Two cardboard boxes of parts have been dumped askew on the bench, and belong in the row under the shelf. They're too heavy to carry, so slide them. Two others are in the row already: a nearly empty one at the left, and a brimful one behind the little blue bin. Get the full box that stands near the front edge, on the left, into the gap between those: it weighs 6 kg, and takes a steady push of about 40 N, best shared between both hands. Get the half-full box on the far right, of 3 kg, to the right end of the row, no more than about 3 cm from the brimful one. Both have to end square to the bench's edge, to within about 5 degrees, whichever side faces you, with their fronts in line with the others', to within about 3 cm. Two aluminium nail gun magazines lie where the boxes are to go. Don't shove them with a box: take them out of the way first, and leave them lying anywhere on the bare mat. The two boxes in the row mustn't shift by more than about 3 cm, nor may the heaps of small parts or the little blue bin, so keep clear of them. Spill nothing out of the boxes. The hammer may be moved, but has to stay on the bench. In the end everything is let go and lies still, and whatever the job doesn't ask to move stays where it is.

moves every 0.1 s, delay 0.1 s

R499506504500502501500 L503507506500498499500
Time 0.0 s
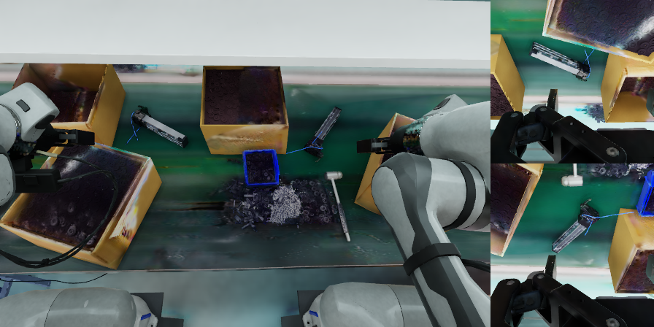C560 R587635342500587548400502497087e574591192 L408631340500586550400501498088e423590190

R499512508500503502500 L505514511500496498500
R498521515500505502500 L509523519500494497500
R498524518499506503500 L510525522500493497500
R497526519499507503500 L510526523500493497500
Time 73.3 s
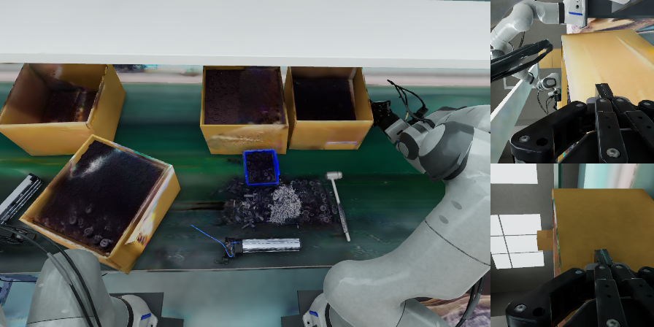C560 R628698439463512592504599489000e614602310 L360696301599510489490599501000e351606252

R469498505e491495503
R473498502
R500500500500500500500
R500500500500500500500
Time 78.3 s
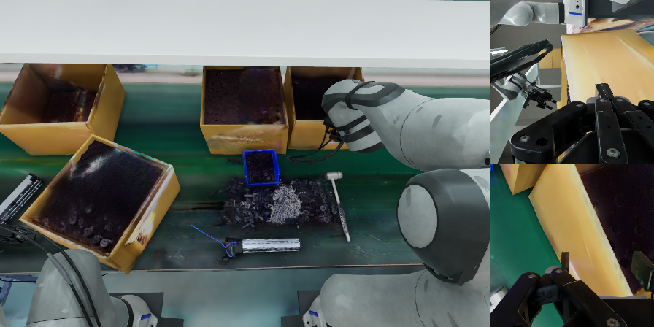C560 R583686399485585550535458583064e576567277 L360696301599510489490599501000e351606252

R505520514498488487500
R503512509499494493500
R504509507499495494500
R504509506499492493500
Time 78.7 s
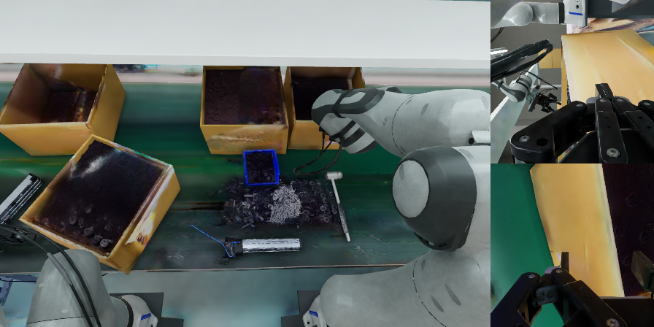C560 R584692403490588547518455588064e578570285 L360696301599510489490599501000e351606252

R504512507498493493500
R504511506499495495500
R502503503500498497500
R502503503500498498500
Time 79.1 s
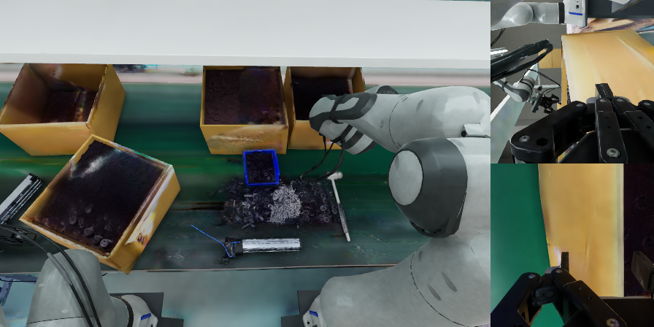C560 R585696405493589545507456589064e579572288 L360696301599510489490599501000e351606252

R502505503499497497500
R503507504499497496500
R503506504499497496500
R502505504499497497500
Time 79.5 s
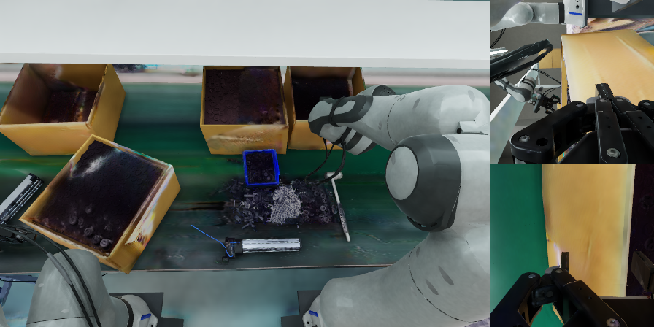C560 R586699406495590543500457590064e579572290 L360696301599510489490599501000e351606252

R503503502
R502501501
hold
hold
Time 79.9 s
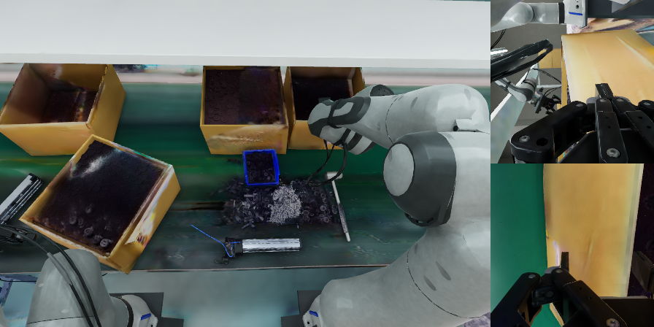C560 R586700406496590543498457590064e579573291 L360696301599510489490599501000e351606252

R500500496
R500500491
R500501488
R501502489
R501504491
R501506488
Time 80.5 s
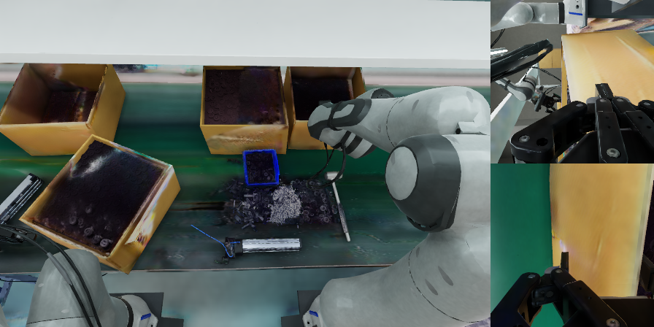C560 R586700404496590544498456590064e579572290 L360696301599510489490599501000e351606252

R501508484
R501509481
R501511478
R501512476e501497494
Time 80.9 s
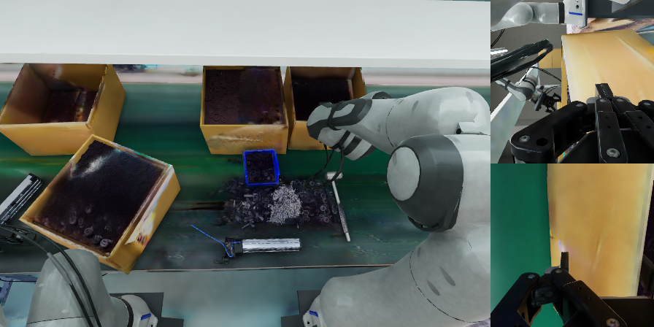C560 R586700404496589545498455589064e579572290 L360696301599510489490599501000e351606252

R501513473
R501517466497499500500e501496491
R500500500500500500500
R500500500500500500500
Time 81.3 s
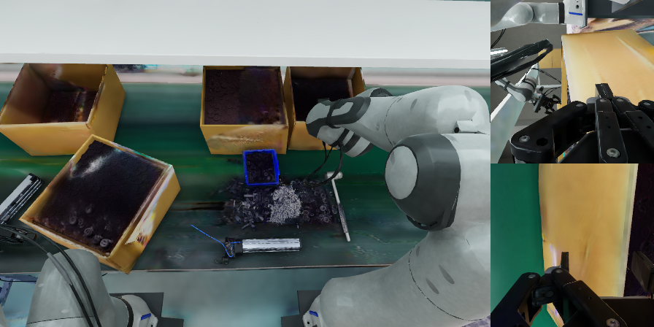C560 R585699406495589545498455589064e579573290 L360696301599510489490599501000e351606252

R501497502
R497494508
hold
R502502498
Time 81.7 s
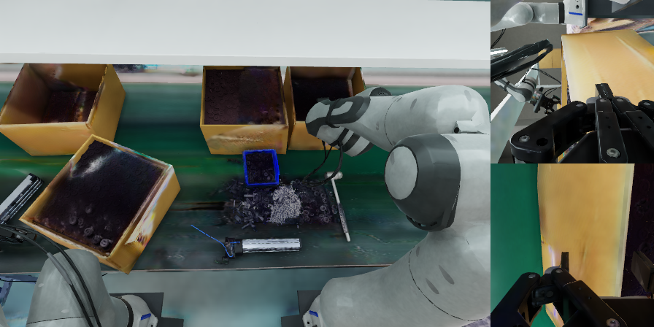C560 R585698406495589546498454589064e579573290 L360696301599510489490599501000e351606252

hold
hold
hold
hold
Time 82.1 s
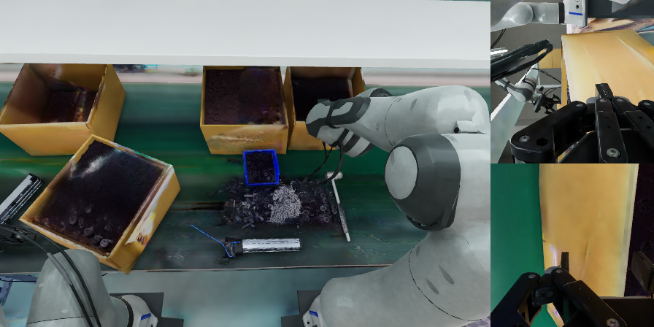C560 R585698406495589546498454589064e579573290 L360696301599510489490599501000e351606252

R501503495
R502507491499499500500
R502507489498499500500
R501503491
R501502488
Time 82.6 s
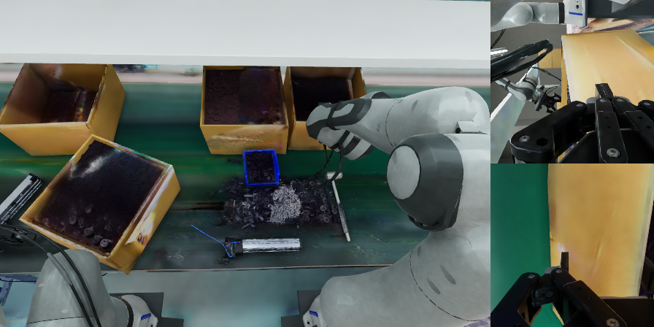C560 R586700404495589545497455589064e579572290 L360696301599510489490599501000e351606252

R501504485498500500500
R501506482
R501507479
R501508478
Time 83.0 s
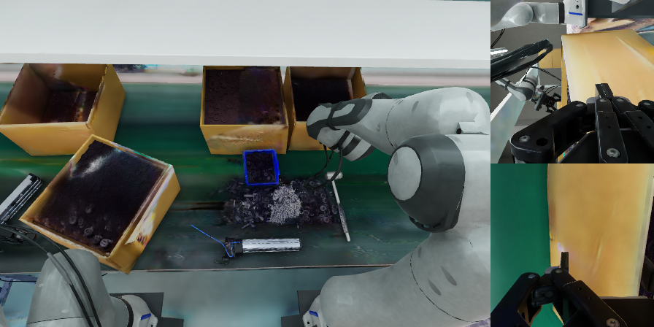C560 R586700404495589546497454589064e579572290 L360696301599510489490599501000e351606252

R501508475497499501500e500495491
R502507474497499500500
R501507477497500501500
R500509473496499501500e498495490
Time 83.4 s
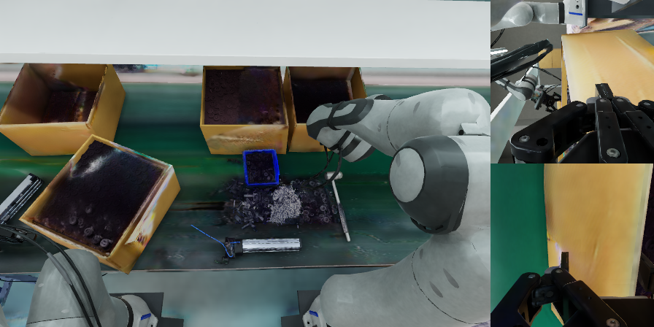C560 R586700402495589546497454589064e580572289 L360696301599510489490599501000e351606252

R501506474497499500500
R500508473496499500500e496495489
R501505473497500500500
R501507476496500501500e496495490
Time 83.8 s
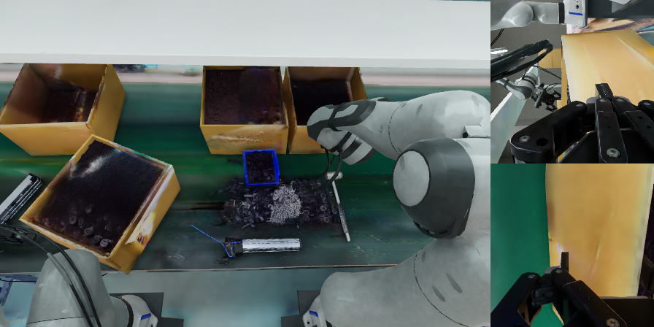C560 R586700400495589546496454589064e580571288 L360696301599510489490599501000e351606252

R501506475497500501500
R501508472496500501500e495494488
R502504473497499500500e493494487
R501504472497499500500
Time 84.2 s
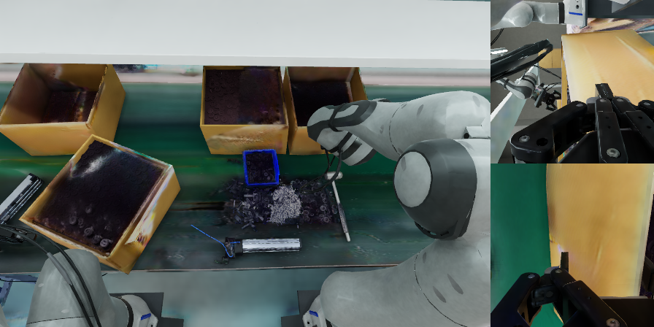C560 R586700399494589546495454588064e580571287 L360696301599510489490599501000e351606252

R503507469496499500500e495493485
R503502474
R503507471496500501500e494493485
R505502477
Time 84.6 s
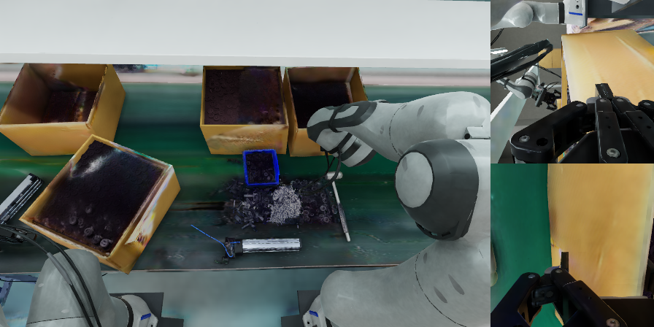C560 R586701394494589544494455589064e580571286 L360696301599510489490599501000e351606252

R501506491
R500500500500500500500
R500500500
hold
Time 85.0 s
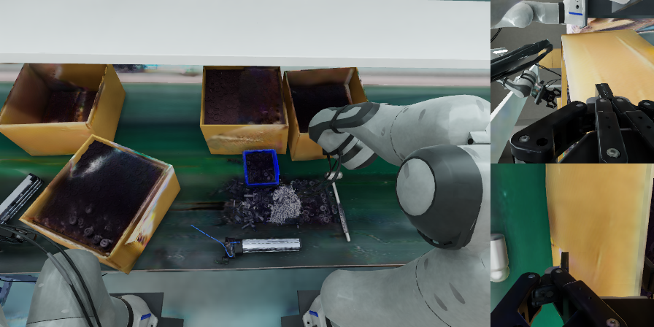C560 R586701394494589544494455589064e579570284 L360696301599510489490599501000e351606252

hold
hold
hold
hold
hold
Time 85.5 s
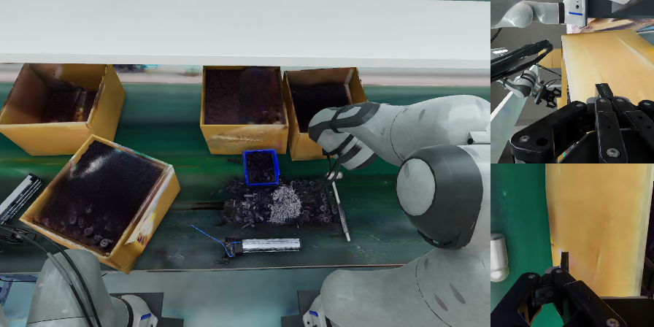C560 R586701394494589544494455589064e579570284 L360696301599510489490599501000e351606252

R491498502
R481497505499500499500
R475496508
R477496507
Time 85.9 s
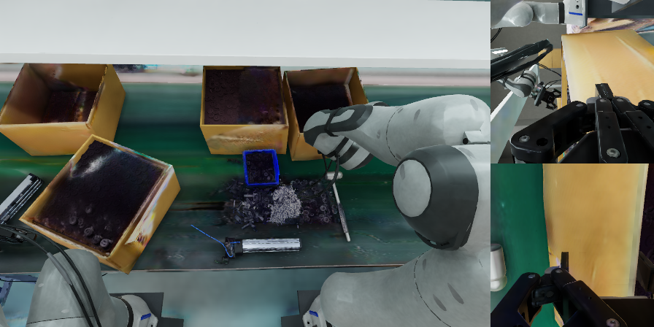C560 R579700395494590544494456590064e578570285 L360696301599510489490599501000e351606252

R487496506500500498500
R490496508
R495497509
R499498510
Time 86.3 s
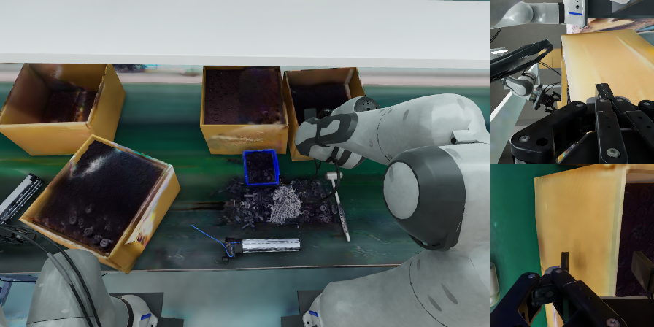C560 R574699398496590544493456589064e575570285 L360696301599510489490599501000e351606252

R501499510
R499500509
R497501507499501499500
R496501508
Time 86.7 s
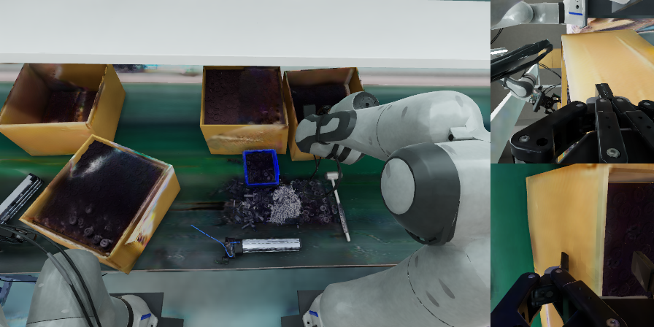C560 R575699400496590543493457590064e575571287 L360696301599510489490599501000e351606252

R495499509500501500500
R494497509501502501500
R493495510
R492494511
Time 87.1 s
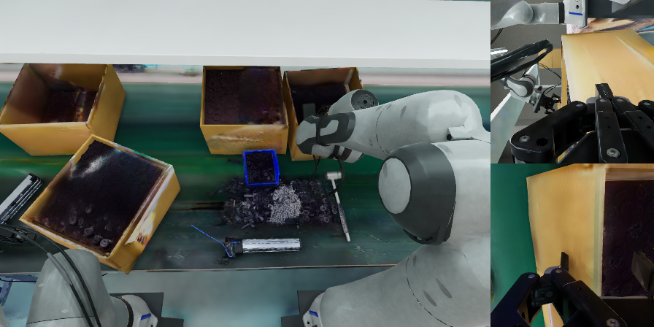C560 R575699400497591542495458591064e575571287 L360696301599510489490599501000e351606252

R491493512502501500500
R490493513
R489492515503502500500e495502504
R488493516502502500500
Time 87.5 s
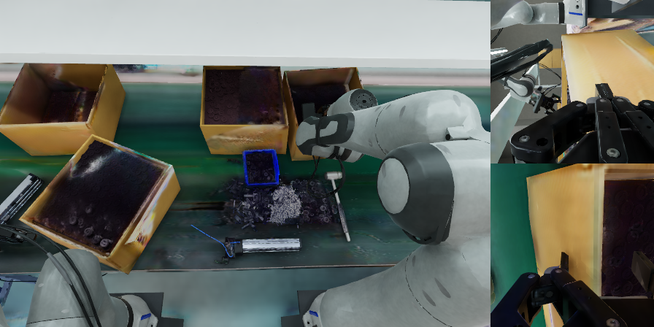C560 R574699400498591541496459591064e574571287 L360696301599510489490599501000e351606252

R489491515503502500500e496501503
R490491517503502500500
R493492514
R496495513
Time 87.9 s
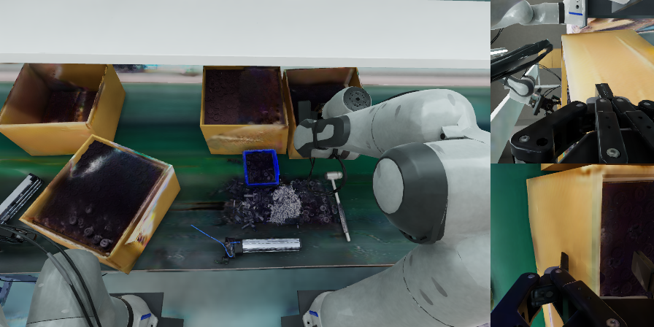C560 R572698402499591541498459591064e573571287 L360696301599510489490599501000e351606252

R497495513
R497494512
R500500500500500500500
hold
R500499499
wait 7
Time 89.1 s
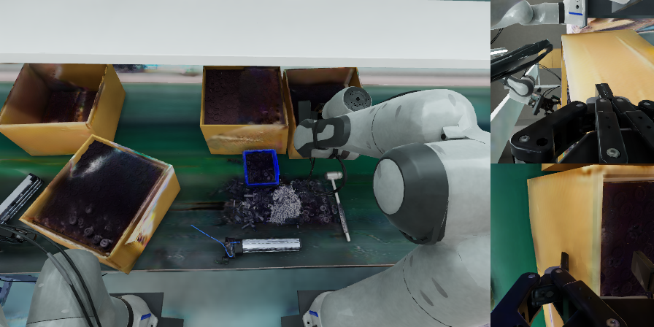C560 R572698401499591541498459591064e573570286 L360696301599510489490599501000e351606252

hold
R500494498
R500488496
R499478491
R498472488
R491477480496493499500
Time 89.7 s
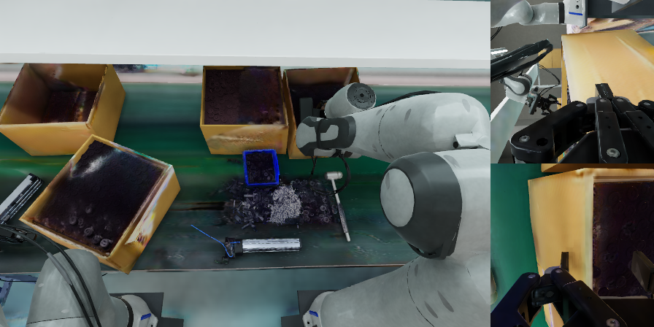C560 R571690399499591542497458591064e574568279 L360696301599510489490599501000e351606252

R486485474493486499500
R482496472494486502460
R481502473495488503460
R479509472496489504460
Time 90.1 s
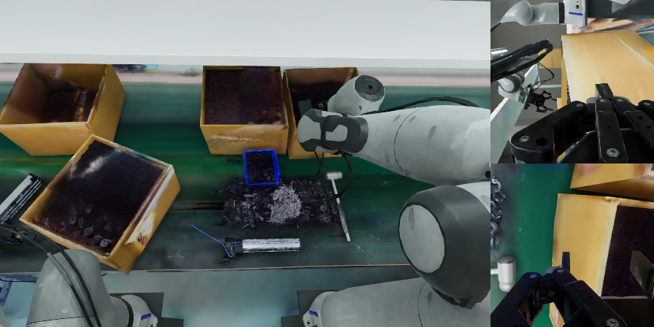C560 R565687387491594532479466592052e574565269 L360696301599510489490599501000e351606252

R477508475497489505460
R477508476498489507460
R477509476498490507466
R476510477498491507475
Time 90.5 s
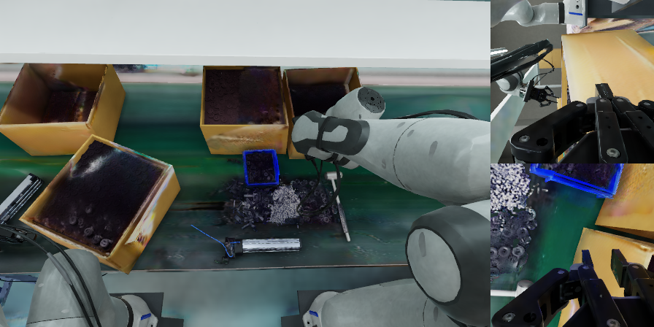C560 R556691376478594526467468589016e574564264 L360696301599510489490599501000e351606252

R475510478499491506484
R475509479500491507493
R475509479500491507500
R475508479500491507500
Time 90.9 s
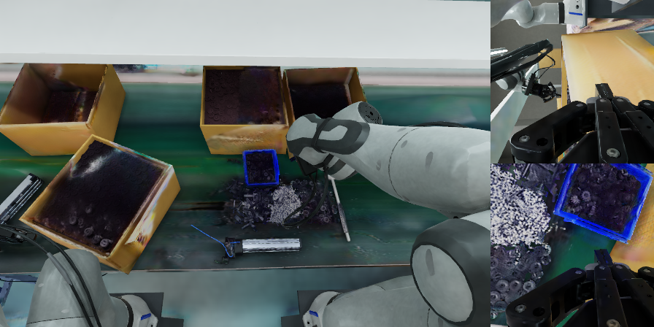C560 R545695366466592520458466584000e574564263 L360696301599510489490599501000e351606252

R474508480500491507500
R473507480501492508500
R473507481502492508500
R472506481502492508500
